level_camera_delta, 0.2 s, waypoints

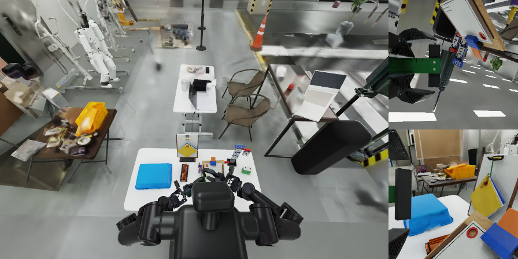R 94 1129 466, -81 36 45, 32 93 -18, 98. L 89 1120 412, 83 -16 54, -30 -93 19, 26. Camera 1420, 1 79 62, 100 -2 0

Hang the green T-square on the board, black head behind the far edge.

R524490487500500500499 L500500500500500500487
